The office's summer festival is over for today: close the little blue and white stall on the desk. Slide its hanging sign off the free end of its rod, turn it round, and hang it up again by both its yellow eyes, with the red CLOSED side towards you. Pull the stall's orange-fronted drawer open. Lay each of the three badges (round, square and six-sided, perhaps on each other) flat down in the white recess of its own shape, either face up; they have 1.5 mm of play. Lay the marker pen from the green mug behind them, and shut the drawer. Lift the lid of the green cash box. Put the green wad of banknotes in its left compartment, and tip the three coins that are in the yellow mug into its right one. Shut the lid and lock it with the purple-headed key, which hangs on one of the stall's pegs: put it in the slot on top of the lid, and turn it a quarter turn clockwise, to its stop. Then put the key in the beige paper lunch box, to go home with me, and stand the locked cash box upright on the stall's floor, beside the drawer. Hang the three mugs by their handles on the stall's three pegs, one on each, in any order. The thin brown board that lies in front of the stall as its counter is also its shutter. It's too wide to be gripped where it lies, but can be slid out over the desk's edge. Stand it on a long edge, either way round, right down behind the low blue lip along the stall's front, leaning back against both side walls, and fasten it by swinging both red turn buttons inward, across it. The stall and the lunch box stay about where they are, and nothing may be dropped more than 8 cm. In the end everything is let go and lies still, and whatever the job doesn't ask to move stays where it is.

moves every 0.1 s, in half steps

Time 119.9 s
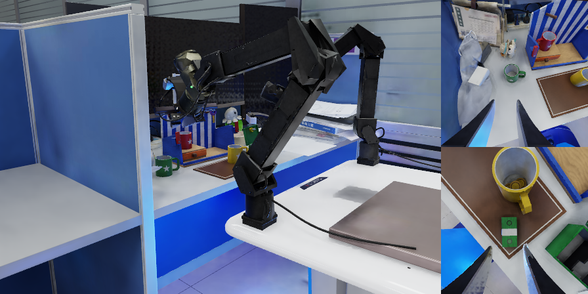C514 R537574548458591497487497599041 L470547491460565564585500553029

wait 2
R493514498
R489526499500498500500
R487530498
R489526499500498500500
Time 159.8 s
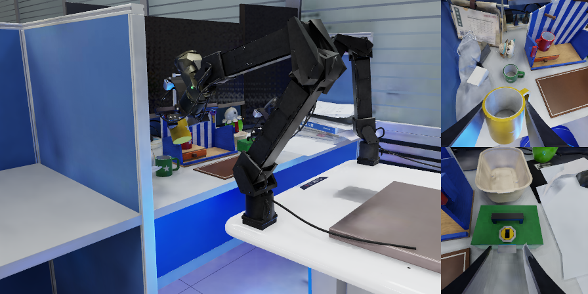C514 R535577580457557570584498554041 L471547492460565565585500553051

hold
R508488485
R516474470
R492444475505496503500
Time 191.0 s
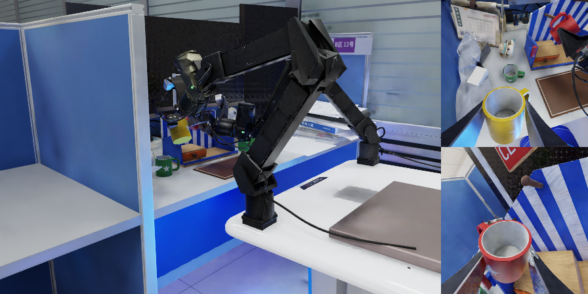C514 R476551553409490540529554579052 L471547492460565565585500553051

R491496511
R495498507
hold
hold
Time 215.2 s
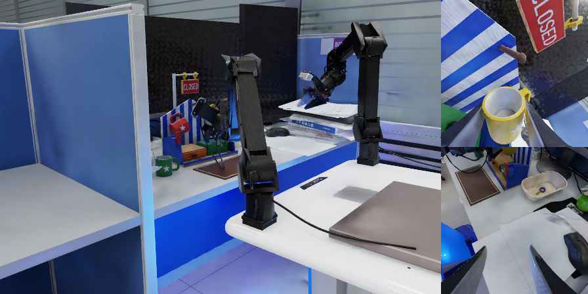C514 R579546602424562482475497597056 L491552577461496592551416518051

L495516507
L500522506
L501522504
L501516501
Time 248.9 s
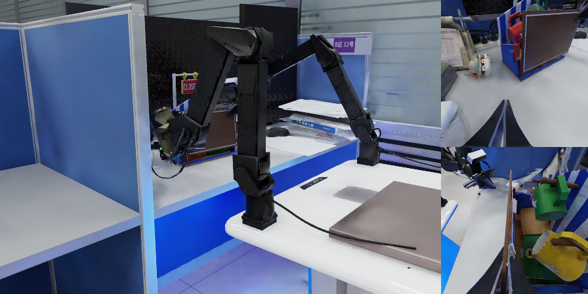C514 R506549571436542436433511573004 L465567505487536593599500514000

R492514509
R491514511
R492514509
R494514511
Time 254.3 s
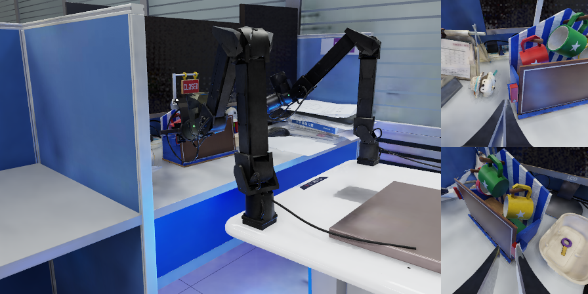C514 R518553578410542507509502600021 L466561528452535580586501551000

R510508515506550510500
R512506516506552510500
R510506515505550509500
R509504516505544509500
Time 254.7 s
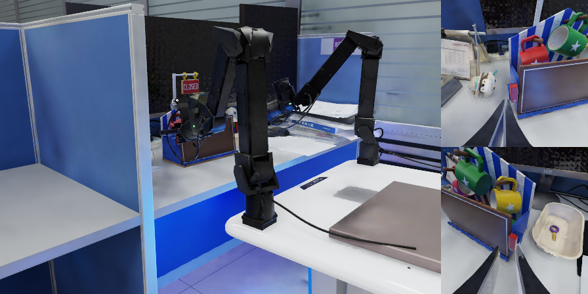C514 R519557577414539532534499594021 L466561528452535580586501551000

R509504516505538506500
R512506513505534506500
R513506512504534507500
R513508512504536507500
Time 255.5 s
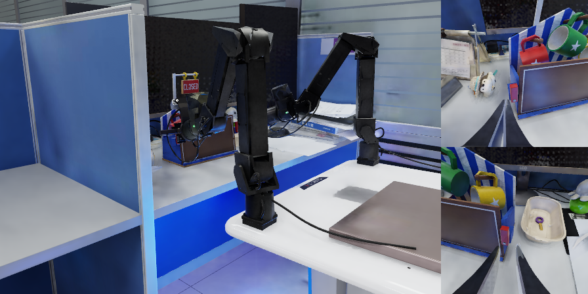C514 R521560577423536553556498583021 L466561528452535580586501551000

R504496510503506503500
R504494510503506503500
R502494506
R503498503
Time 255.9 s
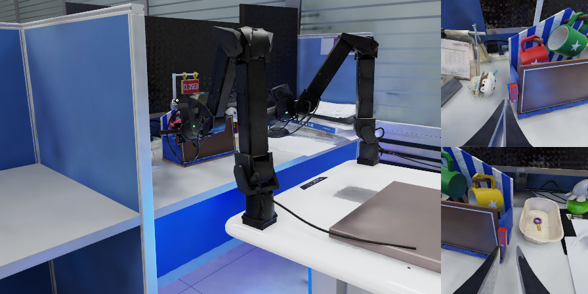C514 R521559578424535555558497581021 L466561528452535580586501551000

hold
hold
hold
hold
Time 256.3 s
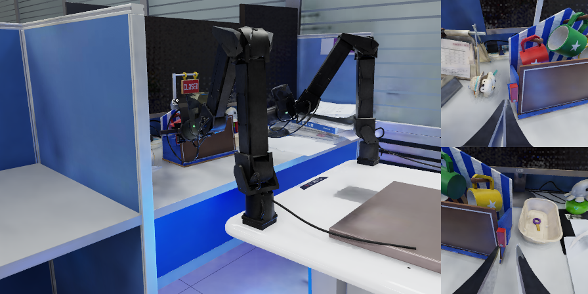C514 R521559578424534556558497581021 L466561528452535580586501551000

R495502507500500500478 L494500505
R489504512500500500478 L489502512
R486504515500500500490 L486500518
R484500515 L486498518
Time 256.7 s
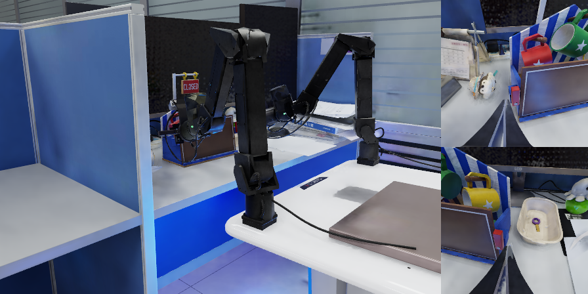C514 R520560580425535556559497581000 L464562530451536580586501552000

R482498513 L489496518
R482498510 L492496518
R486496502 L498494515
R489494497 L504492510
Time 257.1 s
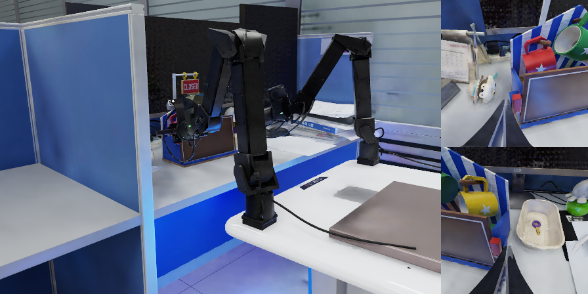C514 R518560582425534556559498580000 L462562532451535580585501552000

R486492491 L509490510
R484494488 L513490515
R482498486 L516488518
R482502486 L516490518
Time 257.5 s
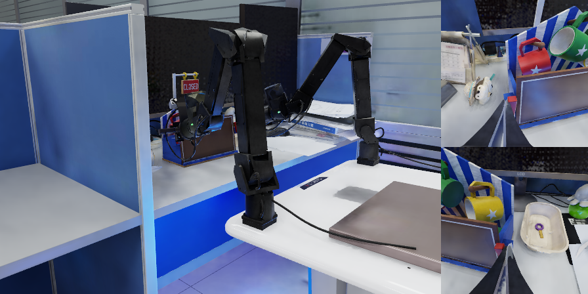C514 R516558581425534556559498581000 L464562534451536580586501552000

R481504482 L519496518
R483508481 L520500520
R485510484 L519504518
R488512487 L516504515
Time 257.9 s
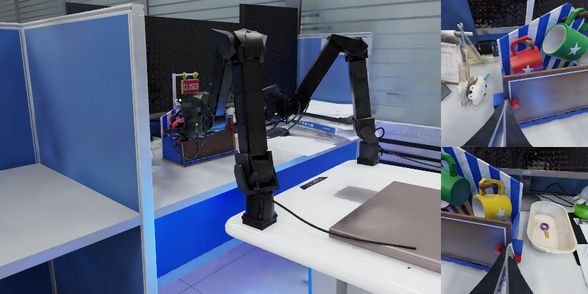C514 R513560578425534556559497581000 L467563537451536580586501552000

R488510489 L511502512
R489510491 L509502510
R492510491 L508506509
R493512493 L509506508
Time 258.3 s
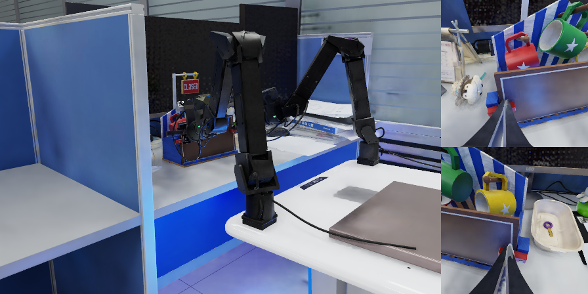C514 R511562576425534556559497581000 L469565538451536580586501552000

R495508494 L505502506
R497504497 L504500504
R497504497
R497504497
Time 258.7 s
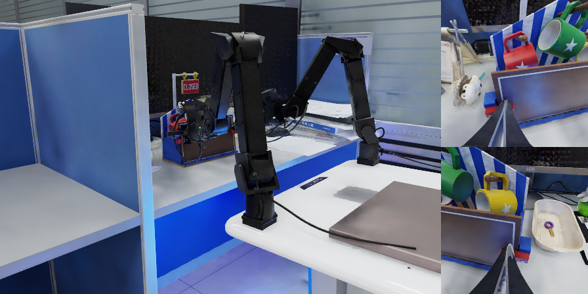C514 R511562576425534556559497581000 L469565539451535580586501552000

R499504499
R499504499
R499504499
R499504499
R500504497
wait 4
R510494491499498499540 L506492489500500500540
R521486484499498499540 L514482477500500500540
R538478477500498500540 L521474460500502500540
R547470480500500503520 L518470454501500501520
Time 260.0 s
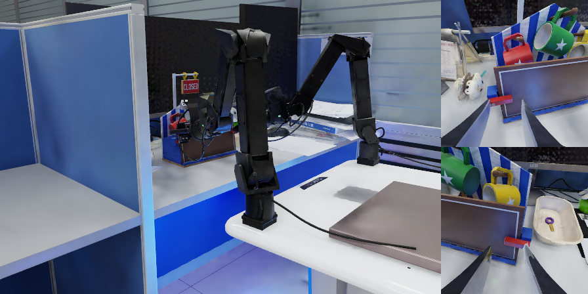C514 R516561572424537553556497583045 L472562534452535580586501551045

R533472489501502504507 L510480467500500500507
R529478496501504504500 L506488471500502500500
R530486498 L506492471
R531482499501504504500 L506492471
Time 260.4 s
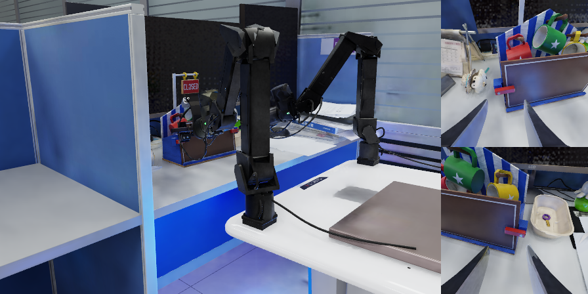C514 R521559569423537552555497583049 L474560528453536581587500550048

R525482501502502506500 L504490475
R520484501502502506500 L503492479501502501500
R516486500 L502492482
R513482499502502506500 L502494485
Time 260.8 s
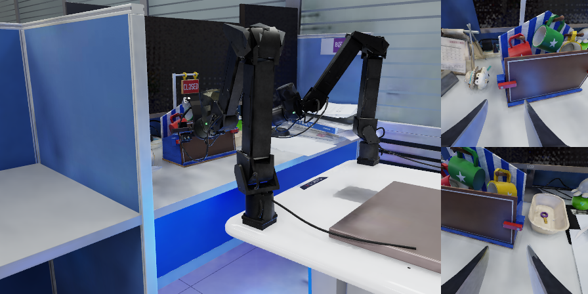C514 R525558568423537552555497584049 L475559525454535581587500549048

R515484502 L502494485501502501500
R515486502 L502494485
R511488503 L501494489
R505488506 L500494494
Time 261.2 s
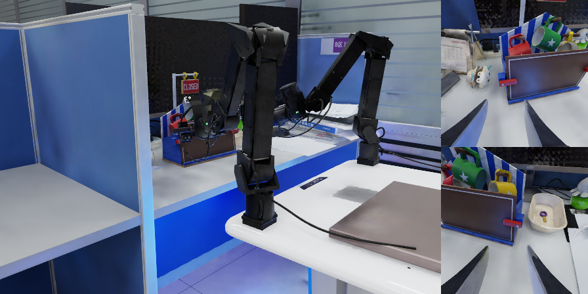C514 R527558567422536551554497584049 L476559523455535582587499549048

R504488507 L497496497
R502488509 L497496497
R502488509 L497496497
R501490507 L499496499
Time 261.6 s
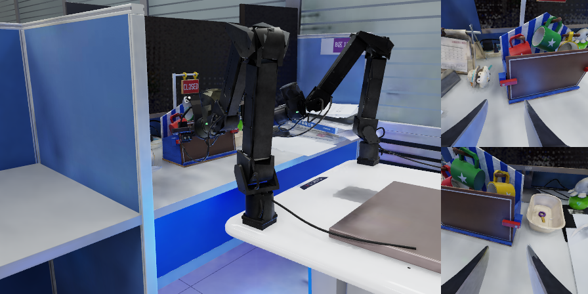C514 R527557567423536552555497583049 L476559522454535582587500549048

R501492504
R500494503
hold
hold
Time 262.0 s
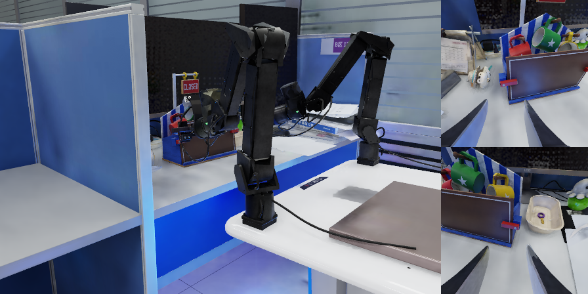C514 R527556568423535553556498583049 L476558522454535582587500549049

hold
hold
hold
hold
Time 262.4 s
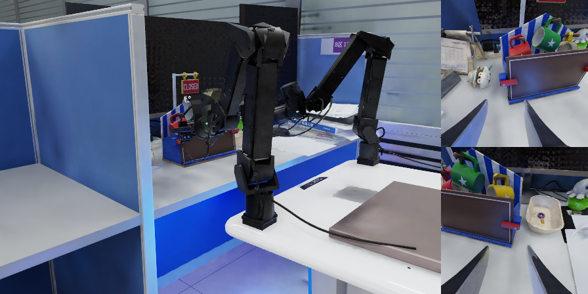C514 R527556568423535553556498583049 L476558522454535582587500549049

hold
hold
hold
hold
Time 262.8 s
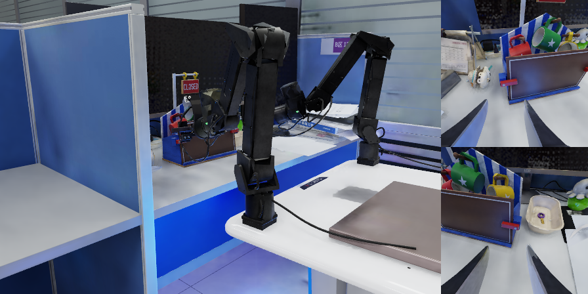C514 R527556568423535553556498583049 L476558522454535582587500549048

hold
hold
hold
hold
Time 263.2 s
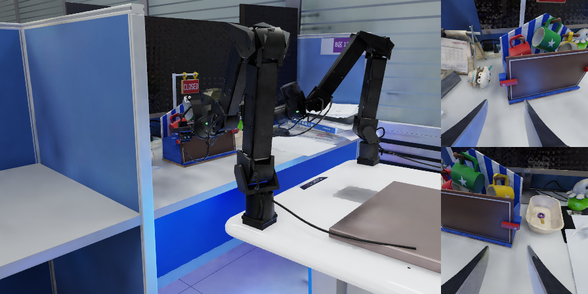C514 R527556568423535553556498583049 L476558522454535582587500549048

done
